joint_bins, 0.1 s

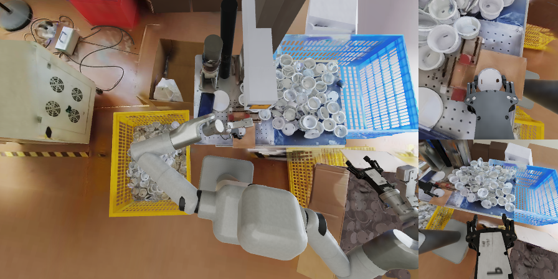R joints -64 48 105 -123 48 60 69, 263 -425 255, 76 31 -57, 40 -91 4, 70. L joints -65 58 76 -123 -67 51 -12, 361 42 24, 24 -60 -77, -93 -37 0, 65. Camera 155 177 947, 13 3 -99, 18 -98 0

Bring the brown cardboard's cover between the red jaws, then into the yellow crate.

128 128 128 128 128 128 128 255 126 129 127 129 127 128 125 190
